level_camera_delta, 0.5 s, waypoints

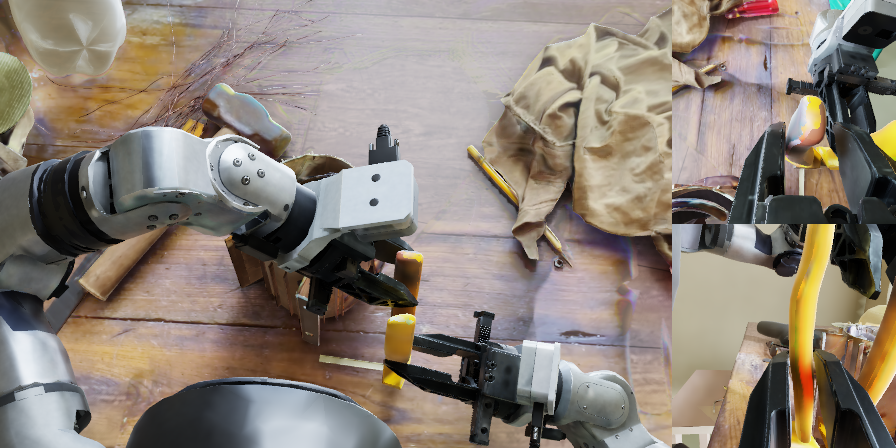R 51 614 150, -95 -25 19, 21 -8 97, 14. L 55 570 197, 75 63 -18, -13 -14 -98, 26. Camera 754, 0 92 39, 100 0 0

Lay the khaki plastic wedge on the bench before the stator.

R486504494499503500486 L490500491499505497499
